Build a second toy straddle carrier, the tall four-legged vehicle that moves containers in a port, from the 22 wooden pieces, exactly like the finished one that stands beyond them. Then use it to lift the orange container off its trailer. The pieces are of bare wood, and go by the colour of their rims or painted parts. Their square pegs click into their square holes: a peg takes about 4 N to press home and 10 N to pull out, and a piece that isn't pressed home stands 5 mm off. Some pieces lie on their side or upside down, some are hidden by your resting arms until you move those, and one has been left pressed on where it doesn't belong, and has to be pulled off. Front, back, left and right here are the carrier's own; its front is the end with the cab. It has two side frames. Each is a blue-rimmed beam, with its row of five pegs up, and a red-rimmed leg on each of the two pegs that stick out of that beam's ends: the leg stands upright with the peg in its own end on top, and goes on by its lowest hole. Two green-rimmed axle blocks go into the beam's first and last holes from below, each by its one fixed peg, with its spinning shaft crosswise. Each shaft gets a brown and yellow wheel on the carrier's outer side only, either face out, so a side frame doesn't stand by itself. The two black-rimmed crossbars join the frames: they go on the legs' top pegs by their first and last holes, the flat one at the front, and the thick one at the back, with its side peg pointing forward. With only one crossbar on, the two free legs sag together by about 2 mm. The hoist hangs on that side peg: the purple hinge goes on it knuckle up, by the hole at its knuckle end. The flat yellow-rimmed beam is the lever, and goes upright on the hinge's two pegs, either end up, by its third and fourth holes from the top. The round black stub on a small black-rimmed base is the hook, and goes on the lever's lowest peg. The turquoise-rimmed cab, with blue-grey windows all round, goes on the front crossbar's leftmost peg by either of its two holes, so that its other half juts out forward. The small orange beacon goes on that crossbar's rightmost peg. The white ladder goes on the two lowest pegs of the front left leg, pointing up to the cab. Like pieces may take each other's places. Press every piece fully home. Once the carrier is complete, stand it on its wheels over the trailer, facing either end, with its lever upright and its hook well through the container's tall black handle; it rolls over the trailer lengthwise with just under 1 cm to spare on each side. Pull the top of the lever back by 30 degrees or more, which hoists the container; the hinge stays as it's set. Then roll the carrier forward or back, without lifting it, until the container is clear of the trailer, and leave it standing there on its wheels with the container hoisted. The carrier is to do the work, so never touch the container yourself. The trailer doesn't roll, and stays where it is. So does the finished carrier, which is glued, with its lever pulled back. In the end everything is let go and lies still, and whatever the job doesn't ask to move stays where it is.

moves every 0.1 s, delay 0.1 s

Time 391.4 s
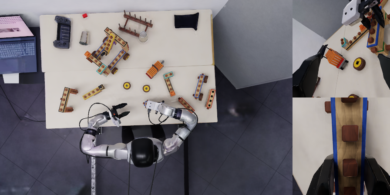C587 R514861253475596508522498597031e560806234 L469835255588518543520569430071e414813196

R497493500e502490498 L489542540466474501500
R497495500e502490498 L489543538465474501500
R498496500 L488544537465474502500
R499498499 L488544536465475502500
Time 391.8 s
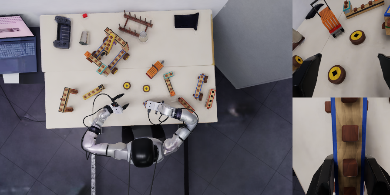C587 R514860253475596508522498598031e560804234 L465849269572539557545538419071e416816202

R498497501 L486545536465474503500
R498497501 L484542533468476503500
R498497501 L485537529471478503500
R499498500 L486528522478483503500
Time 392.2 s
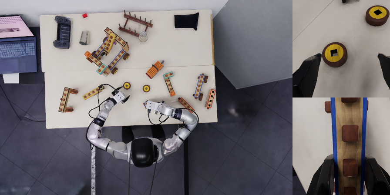C587 R514859253474596508522498598031e561804234 L462864282554565554568505427071e422820213

L488520516484487502500
L492510508492493502500
L497503504497497501500
L500498503
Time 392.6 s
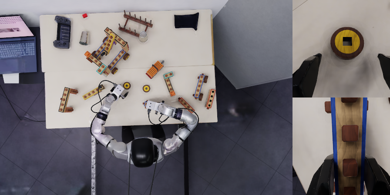C587 R514859253474596508522498597031e561804234 L459869284548572551575498433071e426822218

L502496503
L503495503
L503495503
L503496502
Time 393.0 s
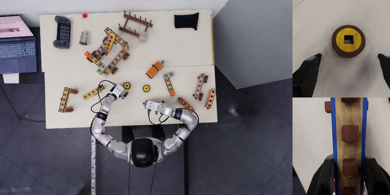C587 R514859253474596508522498597031e561804234 L459869284547572551575498434071e426822219

L502497502
L502498501
L501498501
hold
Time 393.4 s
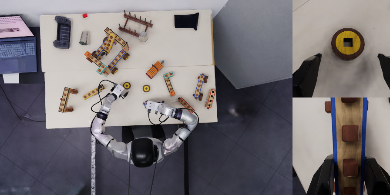C587 R514859253474596508522498597031e561804234 L459868285548571551574498433071e426821219

hold
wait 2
L501502502
L503504504
L506509509
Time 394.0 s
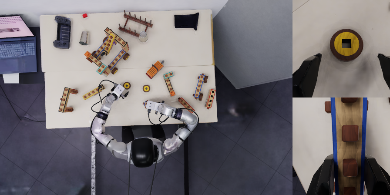C587 R514859253474596508522498597031e561804234 L461869285548571551574498433071e427822220

L507514512
L506517511
L503517510
L502512508
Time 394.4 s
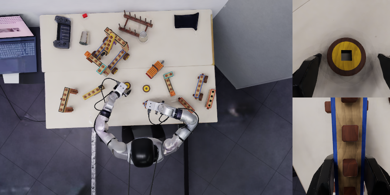C587 R514859253474596508522498597031e561804234 L464873289548571552574498433071e431825223

L500510506
L498506502500500502460
L498504500500500502460
L499502499500501501460
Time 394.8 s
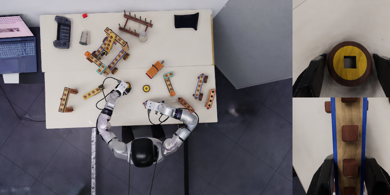C587 R514859253474596508522498597031e561804234 L465875291548571552574499433051e434826224

L499502499500501501460
L499502499500501501460
L499502499500500501460
L498502499
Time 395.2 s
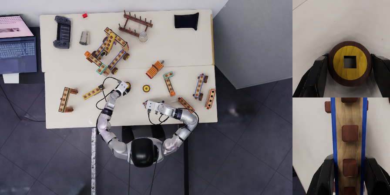C587 R514859253474596508522498597031e561804234 L465875291548571552574500433051e433826224

L499502499
L499502499
L499502499
L499502499
L499502499
L499502499
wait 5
R492498500498503507490 L499495499
R484496500495506513490 L499488499
R474492501490510523490 L501476496501501499490
R470489503487514528490 L505464495504503497490
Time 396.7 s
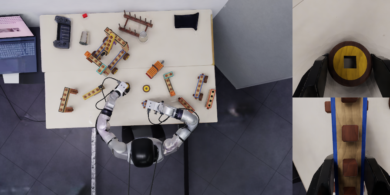C587 R509858253462592505527506596031e562805233 L462874289545573551575501434051e430824222

R474484508486517532490 L510450482515510492490
R479481511487518532490 L514443469523515489490
R489479516488520531490 L525438462531519487490
R494478519488521531490 L539432465535522485490
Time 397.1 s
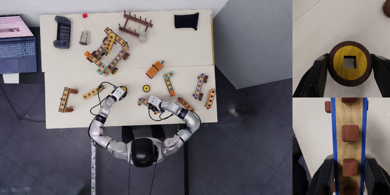C587 R503854255432574502540535585031e566809228 L461862279555561558568509427051e421821212

R502480520490520528490 L545433470537523485490
R507481520492519525490 L545436473538522486490
R508485515495514519490 L551441477538522486490
R506487512496511515490e506510489 L554447480538521487490
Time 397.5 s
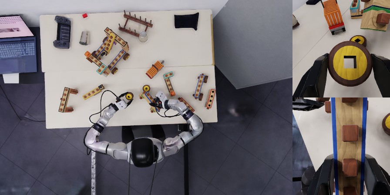C587 R506850262415552514546557568031e571813223 L478842269578521558550533420051e418822204

R502491506498506509490e502510494 L547462489530517489490
R500493503499502505490 L538477495522512493490
R499495501 L521491502512506497490
R499498499 L511498504507503499490
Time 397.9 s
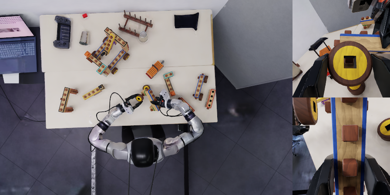C587 R507848263414547517546560566031e571814221 L490835267586503551544547423051e421828207

R499499499 L504498503503501499490
R498499499 L503496501
L502494499
L502494499
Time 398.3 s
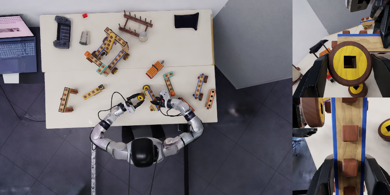C587 R506848263413547517545560566031e571814221 L491837268586503551544548424051e423830208

L502493499502502499490
L502493499502502499490
L502494499
L501496500
L500497500
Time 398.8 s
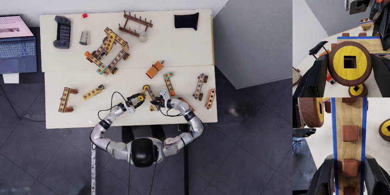C587 R506848263413547516545561566031e571814221 L491836268587502550543548424051e423830208

L500498500
hold
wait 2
L501502501500500499490
L501505503500500498490
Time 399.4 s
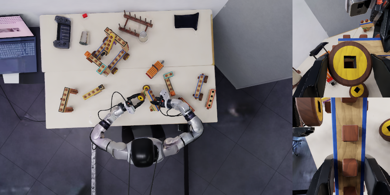C587 R506848263413547516545561566031e571814221 L492835268587500549543548424051e423830208

L500505503
L499505501
L500504499
L501503498
